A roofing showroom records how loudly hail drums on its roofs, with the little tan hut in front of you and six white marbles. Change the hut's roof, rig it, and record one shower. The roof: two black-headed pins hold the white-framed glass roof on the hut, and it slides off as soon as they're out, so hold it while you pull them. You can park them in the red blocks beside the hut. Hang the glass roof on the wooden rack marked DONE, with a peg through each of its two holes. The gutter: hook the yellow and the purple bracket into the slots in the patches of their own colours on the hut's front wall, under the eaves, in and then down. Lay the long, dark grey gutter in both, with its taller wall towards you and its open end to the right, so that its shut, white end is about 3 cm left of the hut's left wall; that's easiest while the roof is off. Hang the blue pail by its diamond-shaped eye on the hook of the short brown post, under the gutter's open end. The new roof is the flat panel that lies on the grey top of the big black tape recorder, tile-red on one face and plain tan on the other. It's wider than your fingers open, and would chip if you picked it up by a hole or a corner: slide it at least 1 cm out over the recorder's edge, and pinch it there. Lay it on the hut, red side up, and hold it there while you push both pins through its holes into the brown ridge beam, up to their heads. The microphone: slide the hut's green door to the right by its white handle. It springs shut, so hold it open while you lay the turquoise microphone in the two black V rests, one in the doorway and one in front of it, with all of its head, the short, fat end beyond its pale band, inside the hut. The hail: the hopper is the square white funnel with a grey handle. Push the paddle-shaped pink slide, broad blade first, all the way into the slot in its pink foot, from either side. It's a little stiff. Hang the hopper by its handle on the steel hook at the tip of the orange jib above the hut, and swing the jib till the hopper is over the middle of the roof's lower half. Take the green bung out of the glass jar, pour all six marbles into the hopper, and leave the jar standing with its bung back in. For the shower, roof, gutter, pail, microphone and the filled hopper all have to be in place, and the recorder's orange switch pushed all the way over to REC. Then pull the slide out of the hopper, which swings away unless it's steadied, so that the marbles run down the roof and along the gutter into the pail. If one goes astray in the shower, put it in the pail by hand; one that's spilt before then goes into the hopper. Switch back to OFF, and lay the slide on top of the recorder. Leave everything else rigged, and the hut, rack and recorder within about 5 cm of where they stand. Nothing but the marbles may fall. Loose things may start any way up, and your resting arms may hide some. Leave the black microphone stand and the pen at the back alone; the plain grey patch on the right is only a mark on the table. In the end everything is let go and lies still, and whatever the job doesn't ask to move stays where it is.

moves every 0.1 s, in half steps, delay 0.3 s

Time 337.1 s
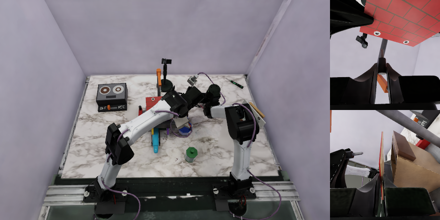C557 R517690390400495505498589546005 L507672384486572569414526456015

R497500508497506500496
R498500507496506501496
R498502507
R498502507
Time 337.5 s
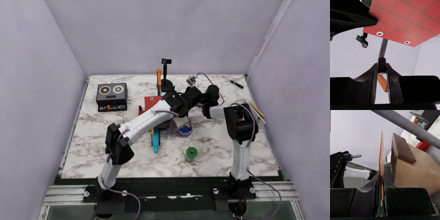C557 R515690390400494507498589545005 L507671384486571569414526456015

R497502505
R497502505
R497502505
R498502504
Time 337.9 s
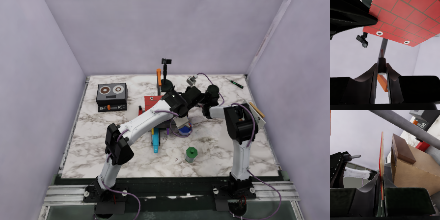C557 R515690391400494507498589545005 L507671384487571569414526456015

R498502504
R497512503
R496520501
R496526501
R494524500
R494524500
R496524498
R497526500
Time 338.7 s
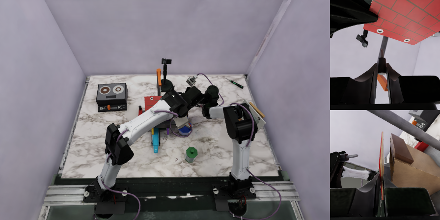C557 R515691391400494508498589545005 L507671384487571569414526456015

R499530499
R499524499
R499518499
R499512499
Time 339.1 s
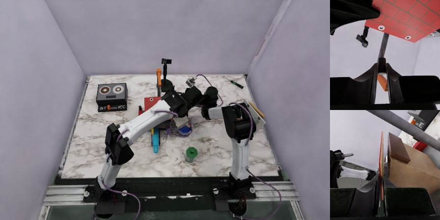C557 R515694391400494508498589546005 L507671384487571569414526456015

R499510499
R499510499
R499510499
R499510499
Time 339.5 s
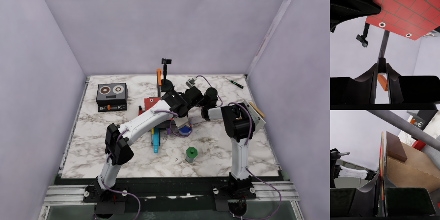C557 R515695391400494508498589546005 L507671384487571569414526456015

R499510499
R497506500
hold
hold
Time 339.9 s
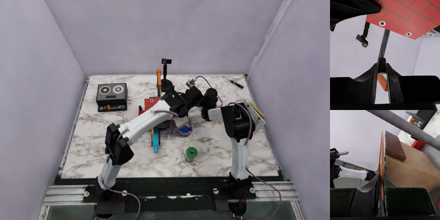C557 R515696391401494509498589545005 L507671384487571569414526456015

hold
hold
R500504500 L509522510489502496490
R501506501500498503496 L517538519482504495490
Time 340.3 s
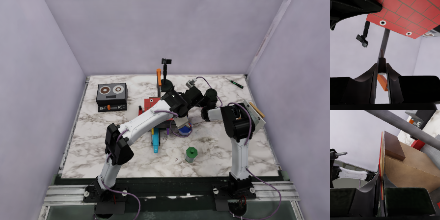C557 R515696391401494509498590544005 L507671384487571569414526456015

R501506501 L519540521481504493490
L516560524476504497490
L508574525474504501490
L507572523474504501490
L507560517480504502490
L506552510483504502490
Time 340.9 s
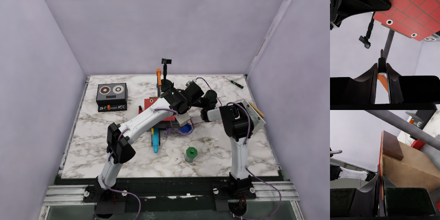C557 R515697391401492509497590544005 L509671387491574567415530456015

L505550506486504505490
L502554506486502505490
L499558508487500506490
L497564508485500508490
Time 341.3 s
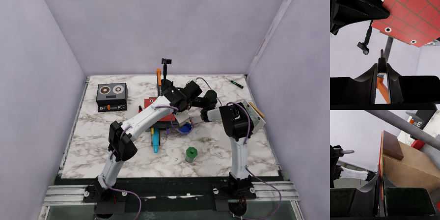C557 R515697391401492509497590544005 L509675389492577563415528455015

L497566508485500508490
L499560508487500506490
L502552509488500505490
L504548507487502503490
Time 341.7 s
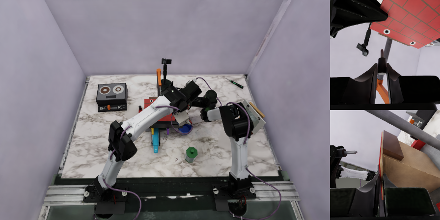C557 R514697391401492509497590544005 L508676389491578562415527454015

L504548507487502503490
L505548506487502503490
L505546506490502504490
L505546506490502504490
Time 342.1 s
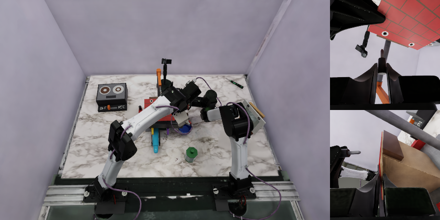C557 R514697391401492509497590544005 L508678389490578562415526454015

L505546506488502505490
L504544504488502505490
L504544504490500504490
L504544504490500504490
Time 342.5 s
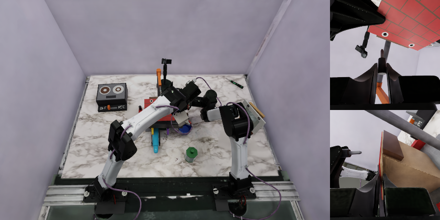C557 R514697391401492508497590544005 L508678389490578561415526454015

L504544504490502504490
L504544504490502504490
L504544504488500505490
L504540504490502504490
L504540504490500504490
L504540504490500504490
L504540504490502504490
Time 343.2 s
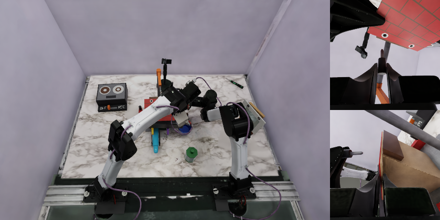C557 R514697391401492508497590544005 L508679389490578561415526454015

L504540504490502504490
L504540504490500504490
L504540504490500504490
L504540504490500504490
L504540504490502504490
L504540504490502504490
L504536504490502504490
L501532504491500502490
L501532504491500502490
L501530504491500502490
L503530503491500502490
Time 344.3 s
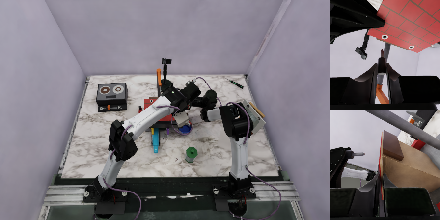C557 R514697391401492508497590544005 L508680389490579561415525454015

L501530504491500502490
L503528503491500502490
L500526503491500502490
L500524503493500501490
L500524503493500501490
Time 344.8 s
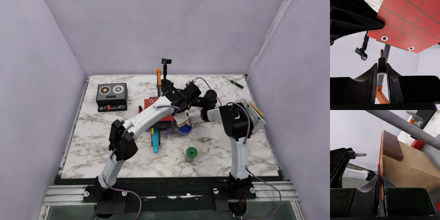C557 R514697391401492508497590544005 L508680389490579560415524454015

L500522503493500501490
L500528506493500501490
L497534508493500501490
L495538510491500502490
L495542510491502502490
L498536507493502501490
L501534504493502501490
L503524503494502500490
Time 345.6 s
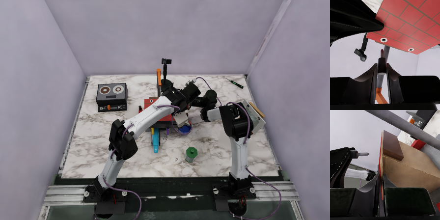C557 R514697391401492508497590544005 L508682390489579560415524453015

L503518503494502500490
L501518501494502500490
L501520501494502500490
L501518501494502500490
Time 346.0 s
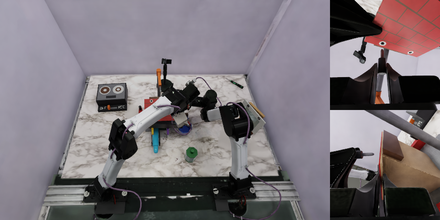C557 R514697391401492508497590544005 L508684391489580559415523453015

L500520503494502500490
L500520503493502501490
L500520503494502500490
L499520501493502501490
L499520501493502501490
L500520500493502501490
L499520501493502501490
L499518501493502501490
L499518501494502500490
L499518501494502500490
L499518501494500500490
L499518501
L499518501
L499516501
L499516501
L499518501
L499516501
L499516501
L499516501
L499516501
L499518501
L499516501
L500514500
L501514499
L501514499
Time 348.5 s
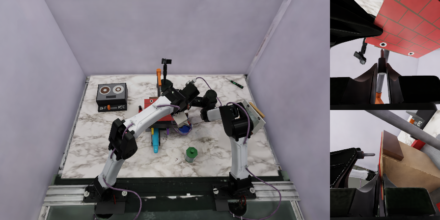C557 R514697391401492508497590544005 L508684391490580559415524453015

L501514499
L500514500
L501514499
L501514499
L501514499
L500514500
L500514500
L500512500
L500512500
L500512500
L500512500
L500512500
L500512500
L500512500
L500512500
L500508500
hold
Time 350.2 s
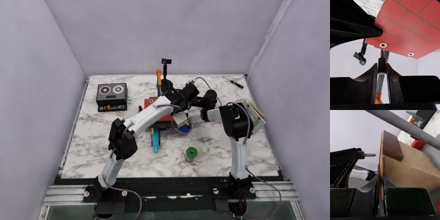C557 R514697391401492508497590544005 L508685391490581558415524453015

hold
hold
hold
L500502503
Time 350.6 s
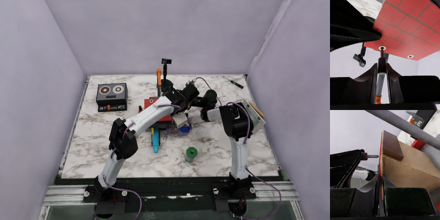C557 R514697391401492508497590544005 L508686391490582557415522453015

L500508506499500501490
L500506506
L501506504
hold
L501494499
L501494499
L501494499
L501494499
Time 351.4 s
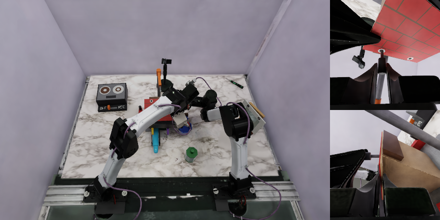C557 R514697391401492508497590544005 L508688392489582556415521452015

L501494499
L501494499
L501494499
L501494499
L501494499
L501494499
L501494499
L501494499
L501494499
L501494499
L501494499
L501494499
L501496499
L500494500
L500494500
L500496500
L500494500
L500494500
L500500503
L501506504
L501510507
L501516510
L501522513
L499526514
L499530514501500499490
L500530516
L501526513
L501516507
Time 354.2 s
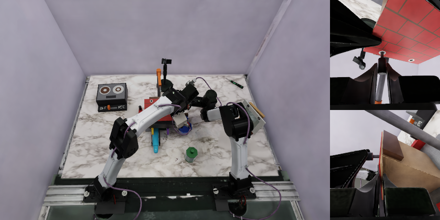C557 R514697391401492508497590544005 L508689392489582556415521453015

L500512506
L500512506
L500512506
L500510503
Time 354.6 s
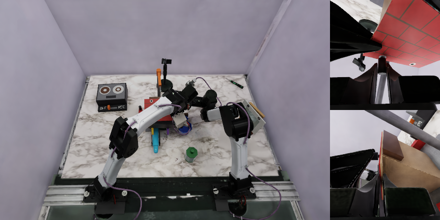C557 R514697391401492508497590544005 L508691394490582557415522453015

L500510503
L500510503
L500510503
L500510503
L500508503
L501504501
L501504501
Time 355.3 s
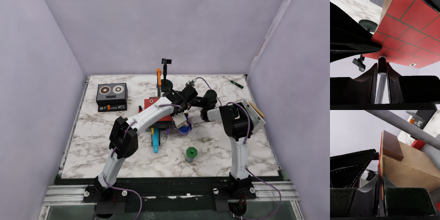C557 R514697391401492508497590544005 L508692394490582557415522453015

L500498500500500500514
L500494500
L499494499500500500518
L499494499499500501507
L495486491
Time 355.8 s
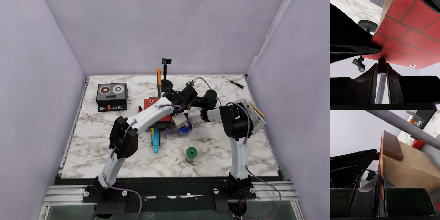C557 R514697391401492508497590544005 L508692394490582557415522453021

L492480485497498503500
L492458473
L491436463500494500500
L491440439497490497500
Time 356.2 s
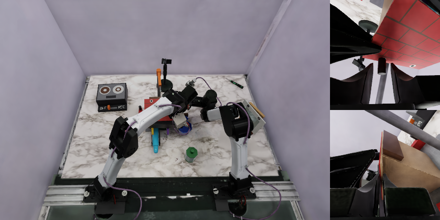C557 R514697391401492508497590544005 L508692394490582556414522453033

L493456413496488496500
L490470416495490497500
L483468408495488491500
L479468407494486487500
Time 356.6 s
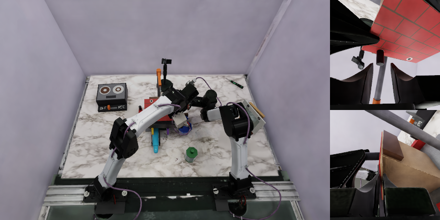C557 R514697391401492508497590544005 L507688390488583555415520451033

L481474397493486483500
L488476414494488484500
L487478413490488480500
L483478411486486478500
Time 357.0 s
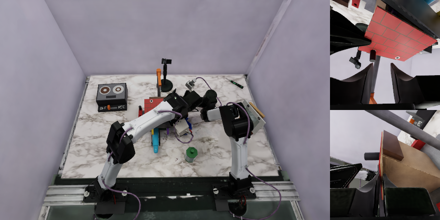C557 R514697391401492508497590544005 L507686378489585552417521448033

L477482398482486476500
L481480418486490481500
L477478419483488472500
L471480422478486466500
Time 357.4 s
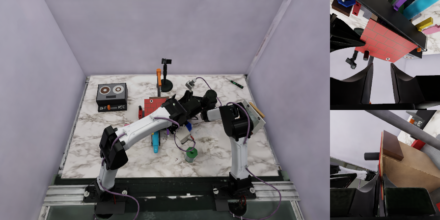C557 R514697391401492508497590544005 L507685364495588546421525444033

L466480434473484457500
L470472451475484447500
L470472475472484444500
L465482491471484446500
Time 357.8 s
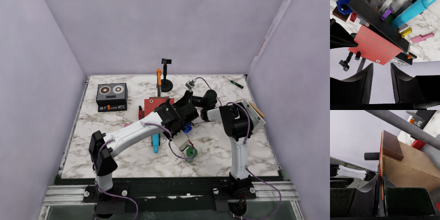C557 R514697391401492508497590544005 L504683355503592540426529439033

L466488504469486447500
L468492509469490447500
L471492518469492447500
L473490527471494446500
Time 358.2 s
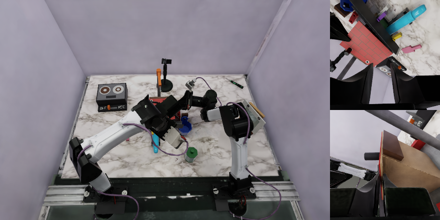C557 R514697391401492508497590544005 L496680352522593530440537429033

L475498538469496447500
L477506544469496447500
L497504527477502459500
L499502533478502460500
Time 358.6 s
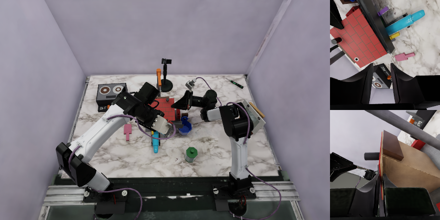C557 R514697391401492508497590544005 L486680357539590521458538418033

L496494541479500458500
L495488537484500461500
L482490546481494461500
L485496540477496459500
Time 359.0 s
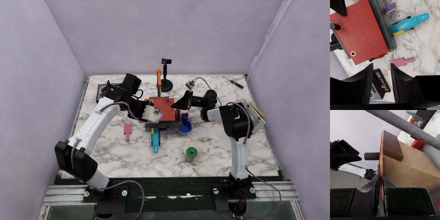C557 R514697391401492508497590544005 L480682364554583515470535411033

L495496531480498462500
L486506539477496462500
L486508539477494459500
L492502539480496462500
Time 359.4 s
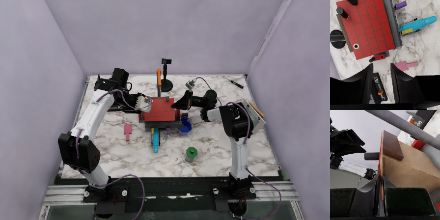C557 R514697391401492508497590544005 L474684373565575512481531407033

L489510547480492459500
L488512550480492459500
L494510548481494458500
L492518555483492459500
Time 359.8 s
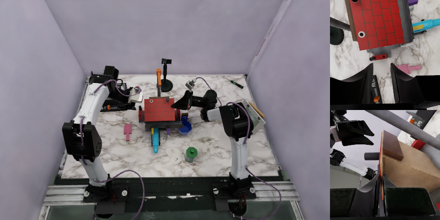C557 R514697391401492508497590544005 L469688382574567510491525403033

L494522553486492459500
L495524558486492459500
L500510545491494465500
L505520541492494470500
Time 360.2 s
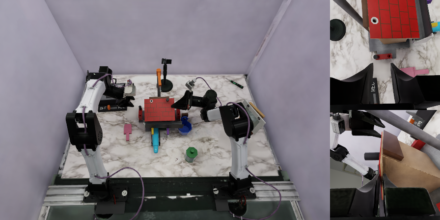C557 R514697391401492508497590544005 L464695391581557510500517401033

L508524530493494471500
L510530529492494473500
L507538526487492474500
L504538520486492475500
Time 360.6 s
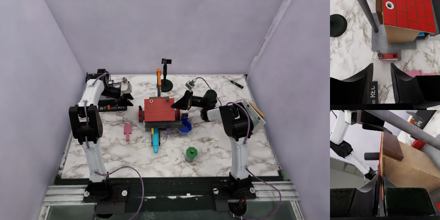C557 R514697391401492508497590544005 L462702398587549511506512401033

L506522510486494478500
L508514503488496481500
L510510496487498482500
L510512494488498484500
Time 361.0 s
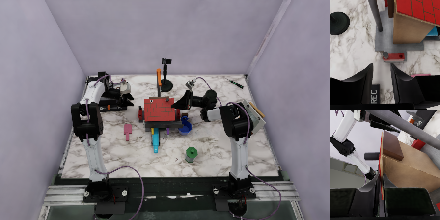C557 R514697391401492508497590544005 L461708402589544512509509401033

L510516491485498484500
L510518491485498484500
L509518492485498484500
L509518492487498485500
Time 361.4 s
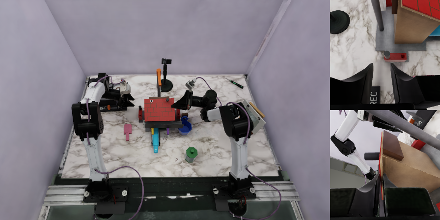C557 R514697391401492508497590544005 L461711403590542513510508401033

L508512491487498485500
L509504492488498487500
L509498492490498485500
L509496492490498485500
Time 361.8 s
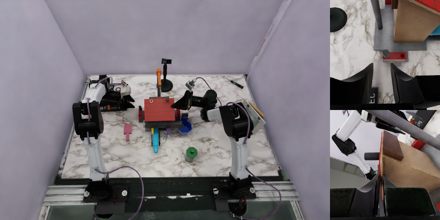C557 R514697391401492508497590544005 L461714402590541512510506401033

L509496492490498485500
L509496492488498487500
L509496492489498488500
L509498492489498488500
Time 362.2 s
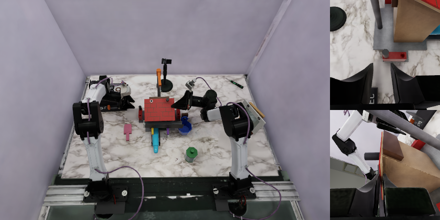C557 R514697391401492508497590544005 L461715402590541512510506401033

L509496492489498488500
L509496492489498488500
L508496491489498488500
L510496491489498488500
L508496491489498488500
L508496491489498488500
L509494492491498487500
L509494492491498487500
